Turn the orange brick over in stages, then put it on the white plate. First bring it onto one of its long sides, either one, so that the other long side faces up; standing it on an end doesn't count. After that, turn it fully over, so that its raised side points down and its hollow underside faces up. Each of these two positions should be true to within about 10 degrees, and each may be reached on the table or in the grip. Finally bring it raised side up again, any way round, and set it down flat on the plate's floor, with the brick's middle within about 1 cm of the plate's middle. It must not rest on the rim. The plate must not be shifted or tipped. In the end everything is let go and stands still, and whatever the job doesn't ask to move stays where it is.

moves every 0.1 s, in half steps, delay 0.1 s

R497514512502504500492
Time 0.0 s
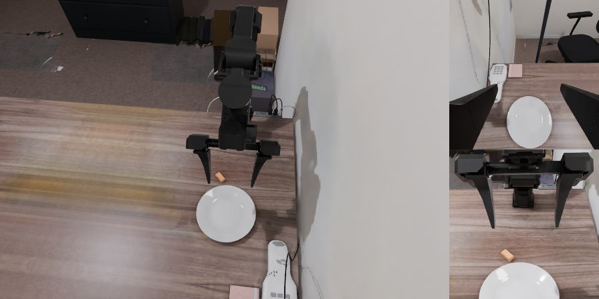C556 R503634315495563423400502508085

R496530524504508498492
R493564553510518495489
R491588573515528492495
R488606586519534490487
R489608588519536490500
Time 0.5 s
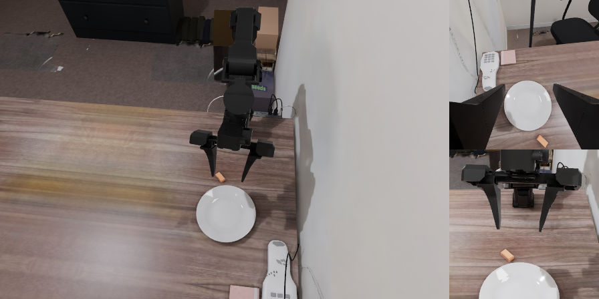C556 R502648327486570430403504523066

R487612588521540490487
R486612586521544490500
R490614579525548487495
R489612575527550487500
R492596559525546487500
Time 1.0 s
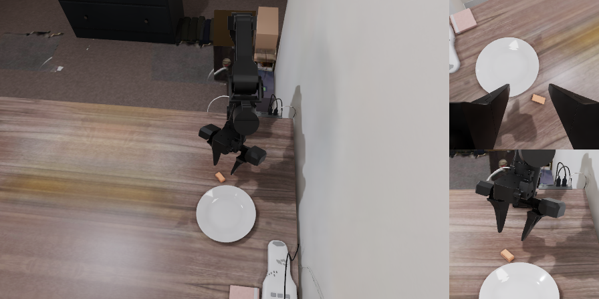C556 R499679350470585456421504562052

R493582547523542488500
R497552526515530492500
R499532514510520495500
R500512504504508498500
R500504502
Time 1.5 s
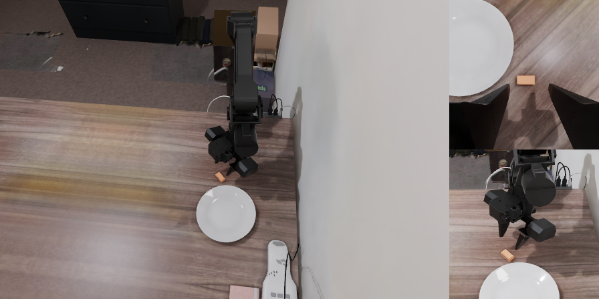C556 R498691357467591475439499579052

hold
hold
R499502494500498500495
R499504488500498500495
R497520488
R495532490
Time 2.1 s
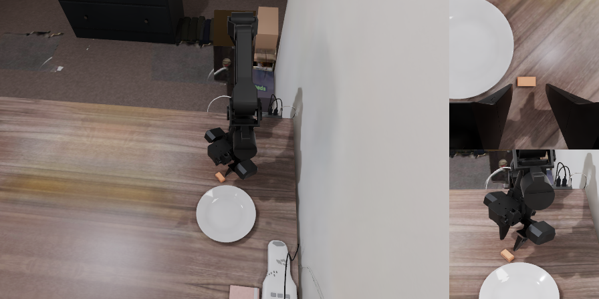C556 R498692356467591475438499578045

R495534494
R496530496
R498520498
R498514500
R500506500500500500460
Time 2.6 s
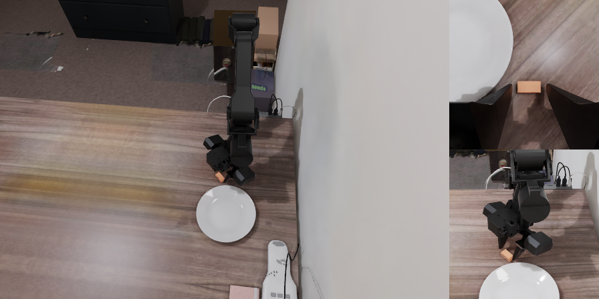C556 R497699355467591475438499578046

R500502500500498500460
R500500500500500500467
R500500500500500500474
R500500500500500500474
R500500500500500500474
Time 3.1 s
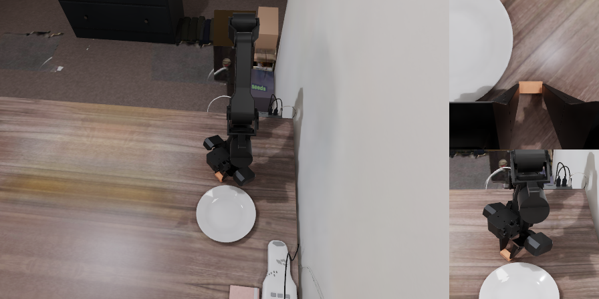C556 R497699355467591475437499578026

R500486500
R502474500
R502450478490494501490
R504434455480490500490
R504428419464482502490
R506430395452474503490
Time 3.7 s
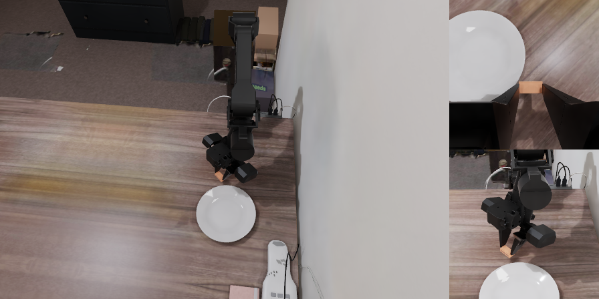C556 R497689349468588465434506575026

R507422389444472508490
R505414393443472512490
R503404405443474516490
R504396415444476520490
R503386431442478524490
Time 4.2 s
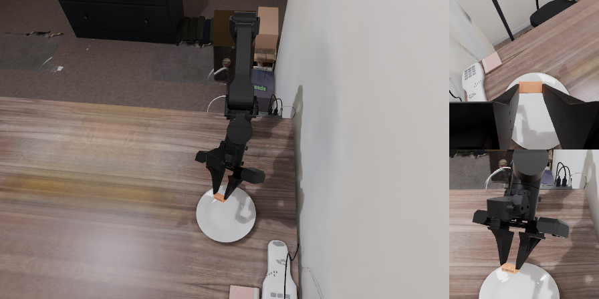C556 R498666321476554419416530545026

R502378443442480526490
R502370460443482530490
R503368474443484534490
R505366491441490536490
R506368503441492536490
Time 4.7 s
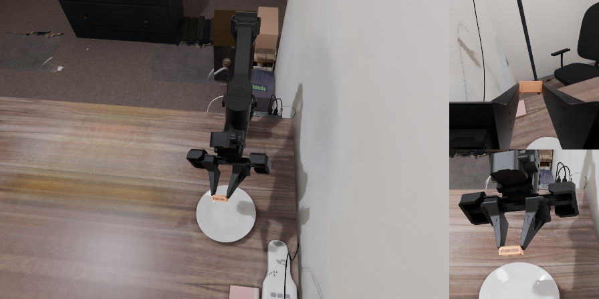C556 R499634311482502402404521518026

R508372521443496536490
R509378533445498536490
R507414529460502526490
R504446522476502519490
R503478512489502509490
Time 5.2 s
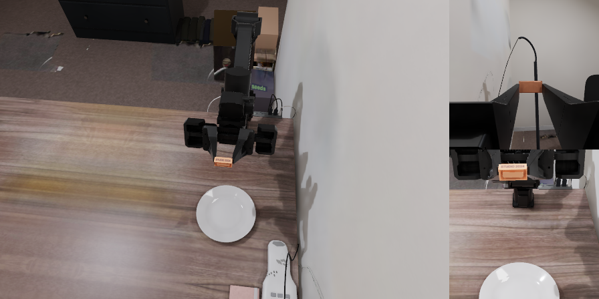C556 R501608316489460409401501512026

R500492504
hold
hold
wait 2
R500490504495492486490
R501482510489486473490
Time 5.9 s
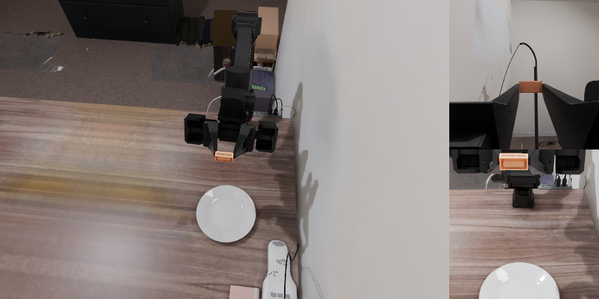C556 R501607317489458410401502511026

R502460524476468442490
R503442534466454419490
R504434542460440405490
R505434546461434407490
R507436550461428411490
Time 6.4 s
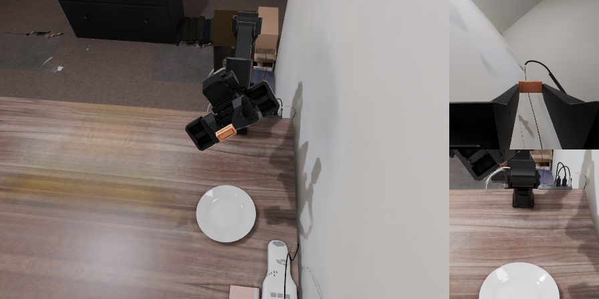C556 R501596323489443419422555472026

R507436554461424413490
R506440556462420419490
R506442558462416421490
R506446560463410427490
R508446561463408431490
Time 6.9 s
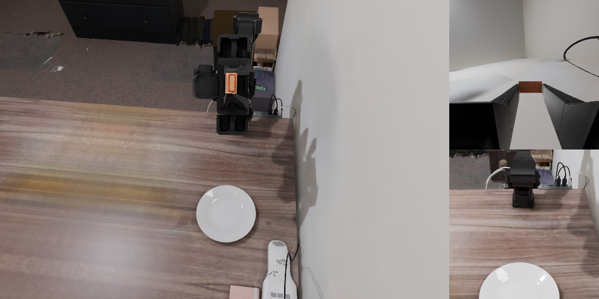C556 R504579338490423437520561423026

R506450564464404437490
R509452565464400441490
R507458566467400447490
R508462563467402455490
R505472548477430470490
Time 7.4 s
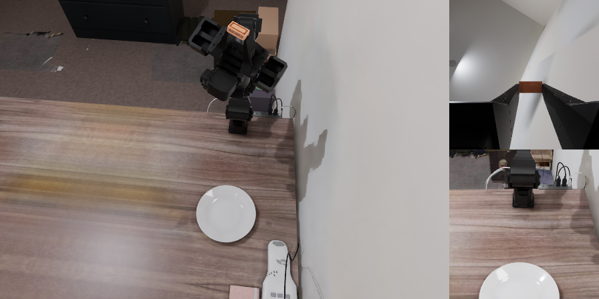C556 R506568352494411454589516458026

R503482534484452481490
R502492516493480493490
R500498502498494498490
hold
hold
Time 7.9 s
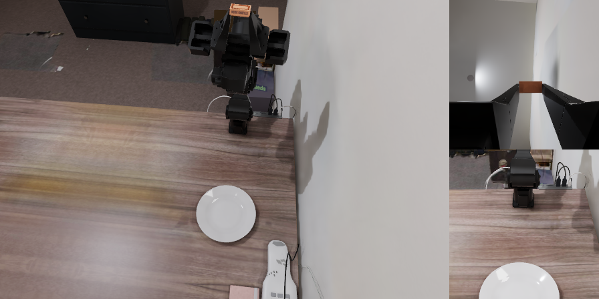C556 R507565358495408462599501484026

hold
hold
R498508482510512503490
R496516464519526508490
R493540426540550522490
R488560397556568535490
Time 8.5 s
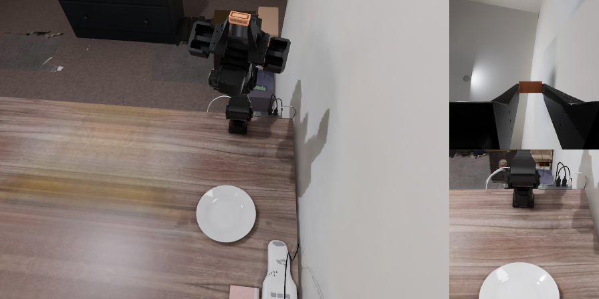C556 R506568351493413452594510469026

R485584389565576550490
R489598389570574557490
R488612405569564565490
R491620414571556571490
R491628431570546577490
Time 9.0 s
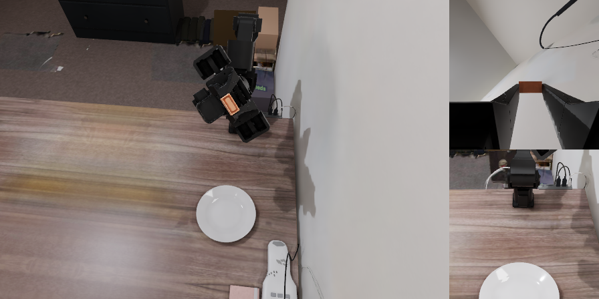C556 R503591327489446416549570448026

R494636440572538579490
R494642458571526583490
R499644472571516585490
R499648486571504587490
R499646494571496587490
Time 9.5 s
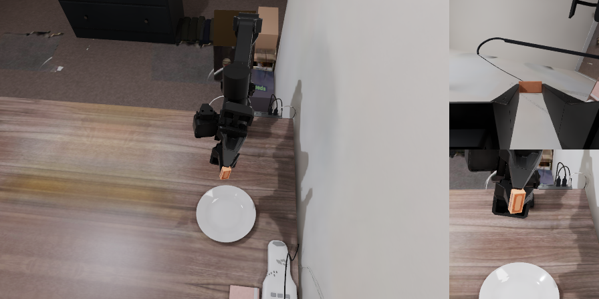C556 R501626316487497401475597500026

R498648502571486585490
R503650506571476585490
R503646510572464581490
R503646514574456579490
R502642520575452563490
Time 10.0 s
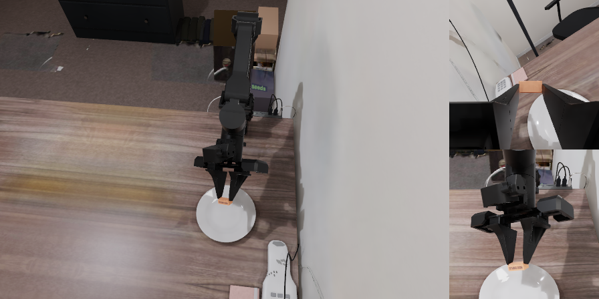C556 R501666318490555417411533532026

R502636524575450549490
R504614524569464525490
R506592523559476510490
R504560518540492500490
R501538512528498499490
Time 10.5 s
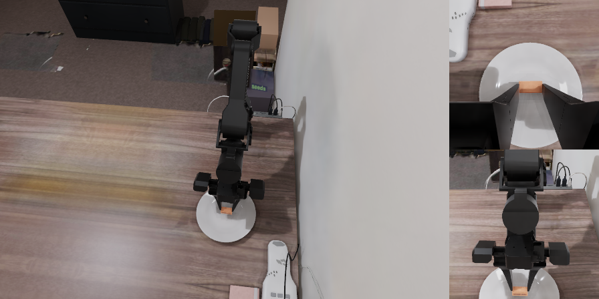C556 R502691324495588452401501513026

R500516504512500499490
R500504502
hold
hold
hold
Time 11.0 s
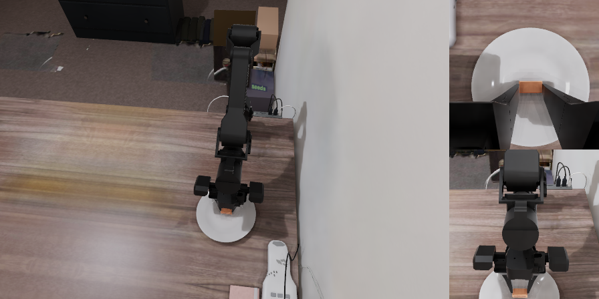C556 R502694325495591460401500512026

hold
R500504500
R498508498
R500506498
R500506500
R500508500
R500508500
R502506500
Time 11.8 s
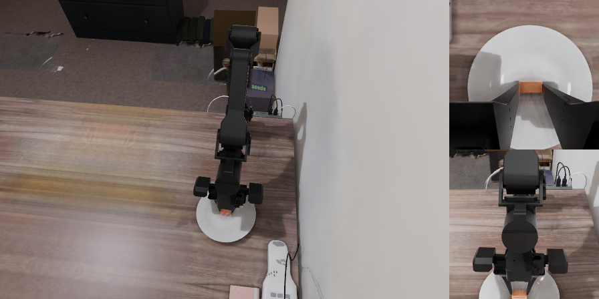C556 R502696324495591459401500512026

R502506502
R500504500
R500504500
hold
hold
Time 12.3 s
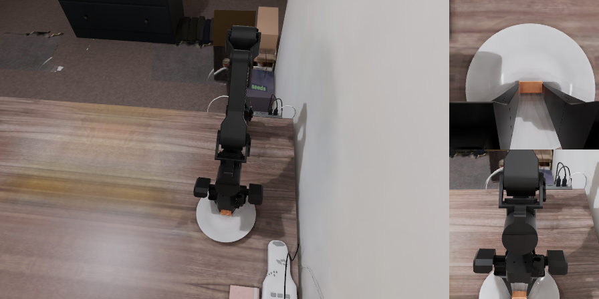C556 R502697324495591459401500512026

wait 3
R500500500500500500517
R500498500500500500517
R500496500500500500516
R500494500
R500480500
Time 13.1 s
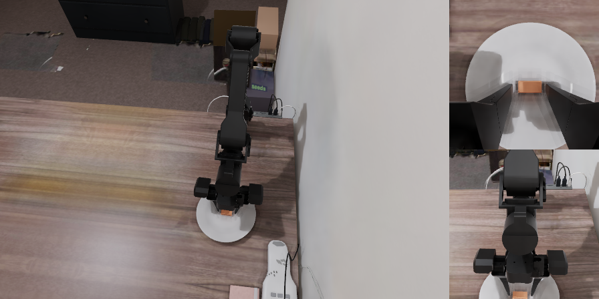C556 R502697325495591460401500512042

R500466500
R501444508500500500522
R501430514500500500522
R501442514500500500532
R501462512500500500519
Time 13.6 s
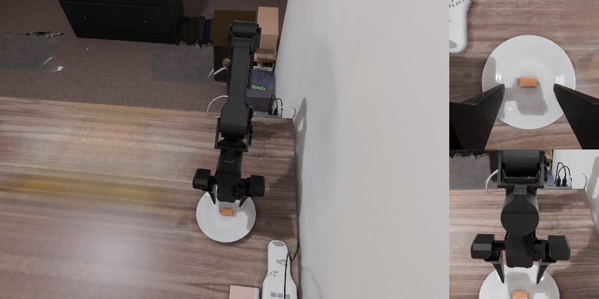C556 R502684327495591460401500512074

R501484506500500500511
R500494502
hold
hold
hold
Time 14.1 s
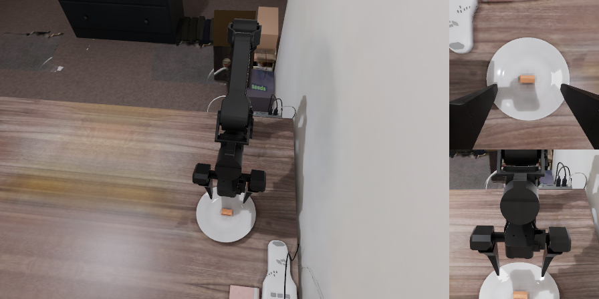C556 R502682327495591460401500512086

hold
hold
hold
hold
hold
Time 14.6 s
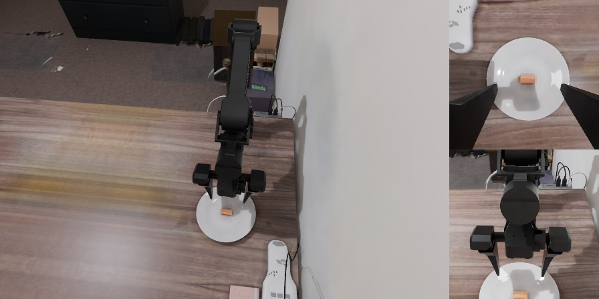C556 R502682327495591460401500512086

hold
hold
hold
hold
hold
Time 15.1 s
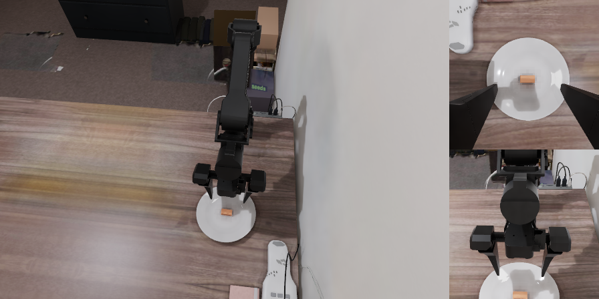C556 R502682327495591460401500512086

done
